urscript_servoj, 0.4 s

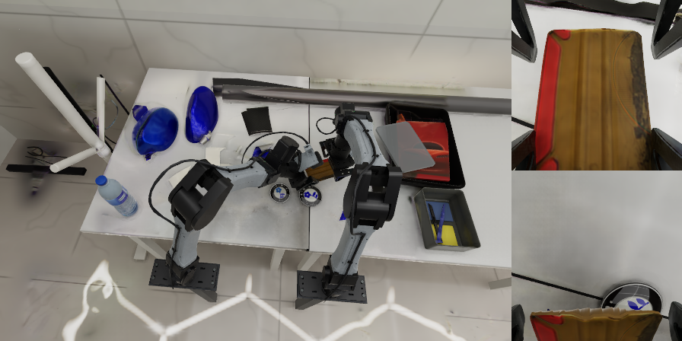R joints 0 112 95 -72 0 70, 373 -230 102, 0 0 -100, -94 -34 0, 96. L joints -41 112 69 4 24 18, 347 -158 94, 28 -77 -58, -94 -34 0, 72. Camera -137 0 931, 50 3 -87, 8 -100 0
servoj([-0.0025, 1.9566, 1.6502, -1.2597, -0.0017, 1.2222]) # right
rq_move(7) # right
servoj([-0.7077, 1.9464, 1.1968, 0.0730, 0.4121, 0.3159]) # left
rq_move(67) # left

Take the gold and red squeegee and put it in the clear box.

servoj([-0.0009, 1.9631, 1.6529, -1.2620, 0.0017, 1.2344]) # right
rq_move(95) # right
servoj([-0.7077, 1.9464, 1.1968, 0.0756, 0.4114, 0.3127]) # left
rq_move(96) # left
